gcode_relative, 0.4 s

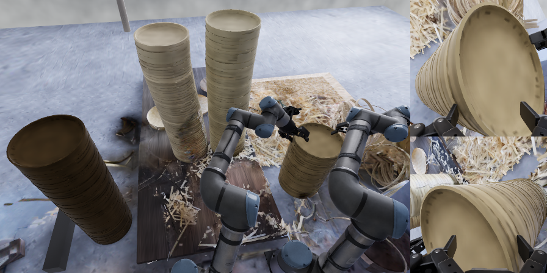R 449 -608 405, 30 51 -81, -52 -62 -59, 88. L 472 -419 404, -24 -65 -72, -61 -47 63, 88. Camera -244 202 1320, 67 -11 -74, -16 -99 0

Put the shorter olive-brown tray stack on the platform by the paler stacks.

T1 G91 G1 X5.9 Y16.5 Z11.3 A-0.3 B0.0 C0.9 S87.5
T2 G91 G1 X3.5 Y16.7 Z11.6 A-0.1 B0.2 C0.9 S87.5
